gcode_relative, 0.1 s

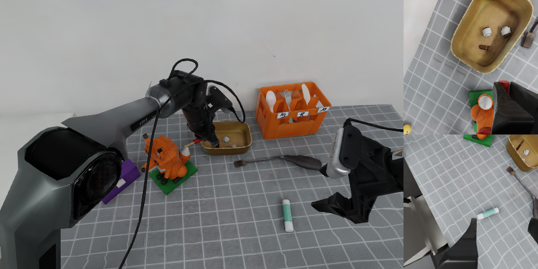R 212 -174 220, 23 44 -87, 88 -47 0, 69. L 435 48 125, 24 -13 -96, -84 -53 -14, 12. Camera 11 42 616, 66 2 -75, -1 -100 -3

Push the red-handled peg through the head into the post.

T1 G91 G1 X0.0 Y0.0 Z0.0 A0.0 B0.0 C0.0 S69.5
T2 G91 G1 X0.8 Y2.7 Z-1.9 A0.0 B-0.2 C1.2 S0.0
